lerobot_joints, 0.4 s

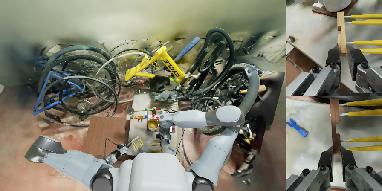R joints -131 -62 77 118 9 24 -55, 226 -88 86, -34 1 -94, -13 99 5, 11. L joints 134 18 -13 -135 -18 -17 -50, 224 151 80, 64 -58 -50, -76 -58 -29, 11. Camera 79 34 1187, 46 3 -89, 5 -100 -1
{"right_j1.pos": -131.1, "right_j2.pos": -62.4, "right_j3.pos": 77.5, "right_j4.pos": 118.0, "right_j5.pos": 9.2, "right_j6.pos": 24.4, "right_j7.pos": -55.0, "right_grip.pos": 11, "left_j1.pos": 133.8, "left_j2.pos": 18.2, "left_j3.pos": -12.7, "left_j4.pos": -135.4, "left_j5.pos": -17.9, "left_j6.pos": -17.1, "left_j7.pos": -49.9, "left_grip.pos": 11}

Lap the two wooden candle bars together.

{"right_j1.pos": -129.0, "right_j2.pos": -54.9, "right_j3.pos": 75.7, "right_j4.pos": 116.2, "right_j5.pos": 21.5, "right_j6.pos": 24.1, "right_j7.pos": -55.8, "right_grip.pos": 0, "left_j1.pos": 133.2, "left_j2.pos": 17.1, "left_j3.pos": -13.1, "left_j4.pos": -133.8, "left_j5.pos": -2.6, "left_j6.pos": -9.9, "left_j7.pos": -55.1, "left_grip.pos": 0}
